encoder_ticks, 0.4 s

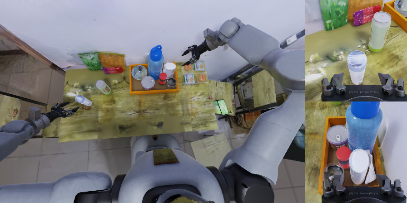R joints -140 -59 66 56 76 6 -63, 613 -205 233, 5 57 -82, 100 -8 0, 69. L joints 83 30 20 -97 -94 -20 28, 384 519 172, 57 -31 -76, -48 -87 0, 74. Camera 160 34 957, 25 -3 -97, -8 -100 1
458,1380,2799,2685,2908,2121,1331,69,2994,2394,2279,949,981,1816,2370,74

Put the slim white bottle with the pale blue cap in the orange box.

458,1380,2799,2685,2908,2121,1331,69,3003,2374,2271,984,988,1815,2394,74
